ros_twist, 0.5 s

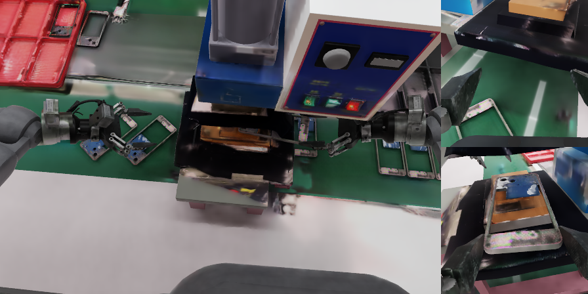R 475 -117 188, 8 92 -37, 100 -9 0, 77. L 463 255 143, 29 -88 -37, -95 -32 1, 88. Camera 91 43 878, 42 4 -91, 10 -100 0

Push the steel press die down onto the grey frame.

right_twist: {linear: {x: 0.005, y: 0.108, z: -0.014}, angular: {x: -0.01, y: 0.01, z: 0.15}}
right_gripper: {position: 0.063}
left_twist: {linear: {x: 0.019, y: -0.088, z: 0.067}, angular: {x: -0.01, y: -0.01, z: -0.31}}
left_gripper: {position: 0.088}
